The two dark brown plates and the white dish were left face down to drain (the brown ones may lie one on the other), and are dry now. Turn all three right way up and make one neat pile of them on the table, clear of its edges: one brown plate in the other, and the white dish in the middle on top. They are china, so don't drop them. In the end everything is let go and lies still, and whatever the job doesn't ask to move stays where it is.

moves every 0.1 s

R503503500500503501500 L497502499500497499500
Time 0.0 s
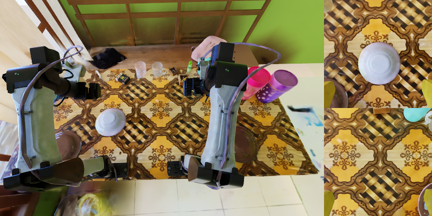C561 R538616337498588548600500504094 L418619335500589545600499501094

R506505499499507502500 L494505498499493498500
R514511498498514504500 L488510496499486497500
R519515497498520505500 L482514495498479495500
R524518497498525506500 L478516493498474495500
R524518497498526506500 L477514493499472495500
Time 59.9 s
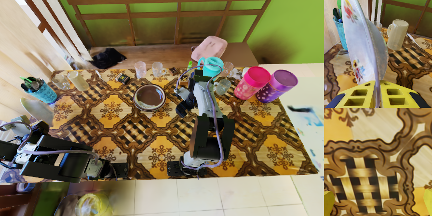C561 R533664340491599509574500567094 L357647316475530592595489529004

L513512517487508525496
L513512516488508526496
L512511516489508526496
L513512516489508526496
L514512516490508526496
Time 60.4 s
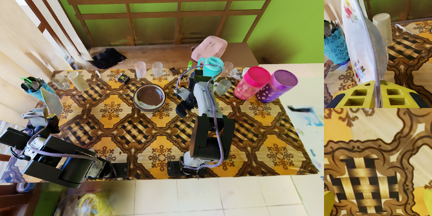C561 R533664340491599509574500567094 L366649326484533593598517511004

L515512515491509527496
L515512514491509527496
L515512514492509528496
L515511514493509528496
L516512513493509528496
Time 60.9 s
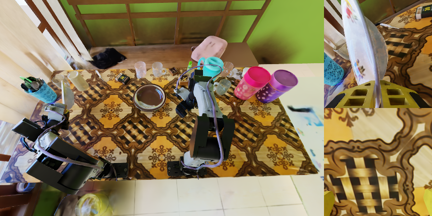C561 R533664340491599509574500567094 L377651334494536593590543489004

L515511513494510528496
L515511514494510528496
L515511514494510527496
L515512514494509527496
L515513514494509527496
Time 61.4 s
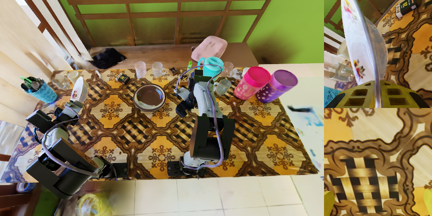C561 R533664340491599509574500567094 L388653341504539592570565469004

L515513514495509527496
L514513514495509527496
L514513514495509527496
L513514514495508527496
L512514515494508527496
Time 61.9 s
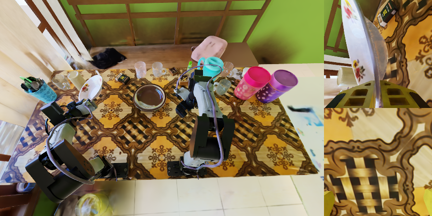C561 R533664340491599509574500567094 L400655348512544589540580455004

L511515516494508527496
L508514516494507526496
L503512515495505523496
L498508513496503521496
L492505509497499516496
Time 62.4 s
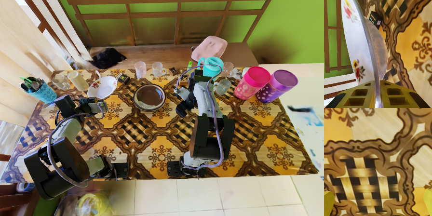C561 R533664340491599509574500567094 L409659354517551584512584447004

L491504508498498514496
L492505507498498512496
L493505508498498512496
L494505508497499511496
L494504508498498511496
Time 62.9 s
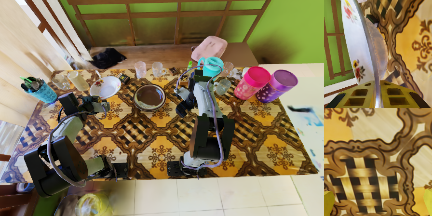C561 R533664340491599509574500567094 L411660356517553583500584446004

L493504508498498511496
L492504507498497510496
L489504506498496508496
L487503505499495507496
L486502504499494506496
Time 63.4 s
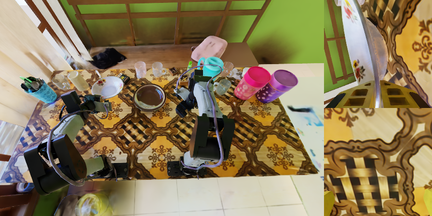C561 R533664340491599509574500567094 L413660357517555582493583445004

L487502503499494505496
L487502503499494505496
L487502504499494504496
L488501503499494504496
L491501503500495503496
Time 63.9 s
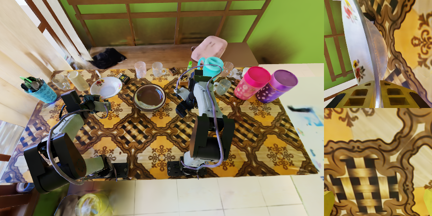C561 R533664340491599509574500567094 L411661357513557581493582444004

L494499502501497502496
L497498502
L499498501
hold
hold
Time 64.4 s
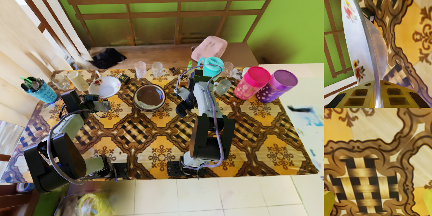C561 R533664340491599509574500567094 L409661358510556582492583444004

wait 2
L502502499
L502502499
L502502499
L501502499
L501502499
L501502499
L502502499
L502502499
L502502499
L501502499
L507502499499502500496
L513502499499504500496
L526503498499507500496
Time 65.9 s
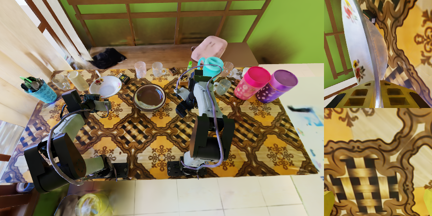C561 R533664340491599509574500567094 L412661358512556582491583445004

L535503498499510500496
L541502497500512500496
L541497498501513500496
L541494498502513501496
L541493498503513501496
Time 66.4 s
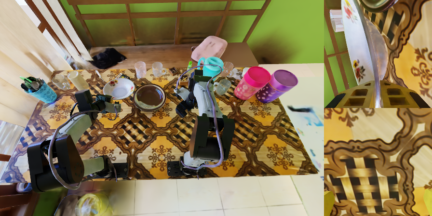C561 R533664340491599509574500567094 L428664358527558577483582445004

L542494498502513501496
L541495498502513501496
L541495499502512500496
L540495499502512500496
L540496500502512500496
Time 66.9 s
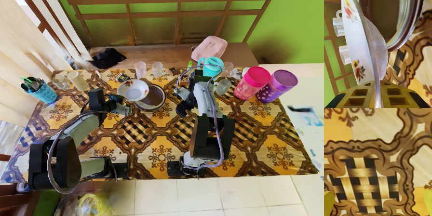C561 R533664340491599509574500567094 L447664356541557571472582450004

L539497501502512500496
L538499503502511500496
L538499505502511500496
L531504509503508500496
L524508514504506500496
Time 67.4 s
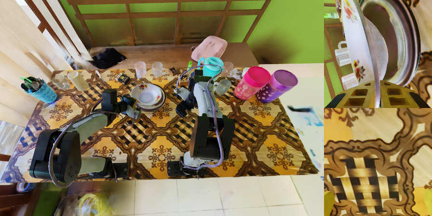C561 R533664340491599509574500567094 L463669354553559561464581453004

L515513518505502500496
L509516519505500500496
L504512516505499500496
L501510512505498500496
L499507507505498501508
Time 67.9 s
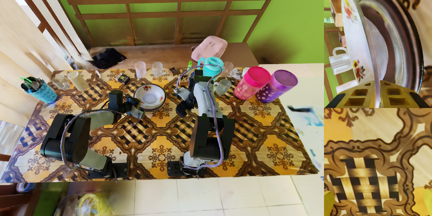C561 R533664340491599509574500567094 L466676358555558561464582455004

L499508505504498501500
L498506504503498501514
L497506504502498501508
L496508500499498502513
L494515494495498503507
